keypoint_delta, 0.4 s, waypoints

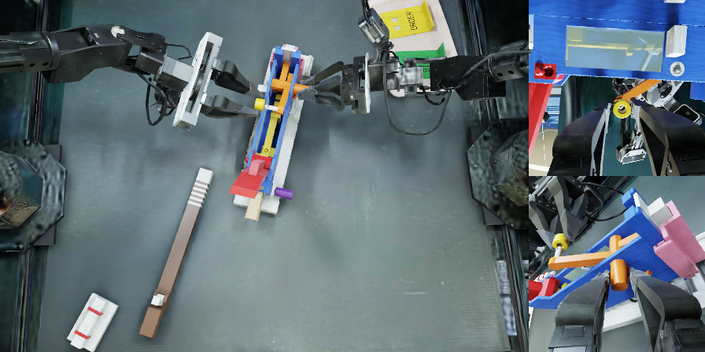R 62 749 335, -97 23 3, 18 65 74, 15. L -20 709 296, 87 44 -23, 23 5 97, 16. Camera 874, -1 97 24, 100 1 0

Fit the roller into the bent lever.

R500500500503510511498489488 L502500499496499486504501518
